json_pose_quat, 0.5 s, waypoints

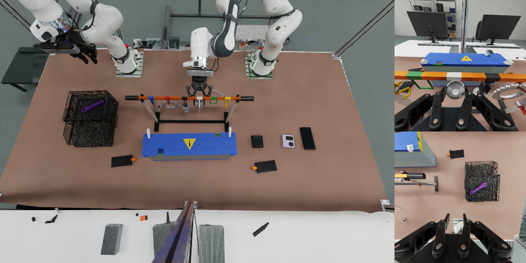R 322 -480 438, 0 0 -100, -1 -100 0, 40. L 451 36 274, 81 0 -58, 1 -100 1, 50. Camera 868 27 1050, -31 0 -95, -1 100 0
{"right": {"position": [0.322, -0.480, 0.438], "rotation": [0.000, 1.000, -0.003, -0.002], "gripper": 0.040}, "left": {"position": [0.451, 0.036, 0.274], "rotation": [0.001, 0.889, 0.007, 0.458], "gripper": 0.050}}

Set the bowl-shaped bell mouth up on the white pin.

{"left": {"position": [0.452, 0.038, 0.270], "rotation": [0.001, 0.888, 0.007, 0.459], "gripper": 0.010}}
